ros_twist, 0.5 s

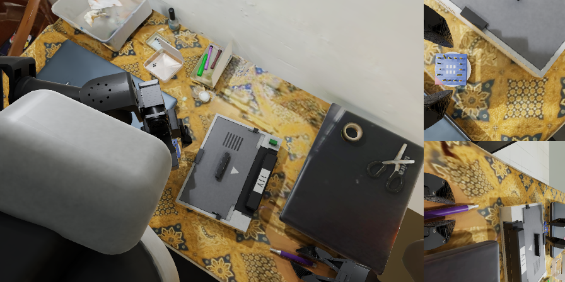R 256 -305 12, -9 79 -61, 99 11 1, 25. L 286 117 16, -6 -7 -100, -76 65 0, 68. Camera 110 -155 977, 26 19 -95, 60 -80 0

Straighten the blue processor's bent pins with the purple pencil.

right_twist: {linear: {x: -0.001, y: 0.001, z: -0.003}, angular: {x: 0.00, y: 0.00, z: 0.00}}
right_gripper: {position: 0.000}
left_twist: {linear: {x: -0.002, y: -0.001, z: -0.004}, angular: {x: 0.00, y: 0.00, z: -0.01}}
left_gripper: {position: 0.038}
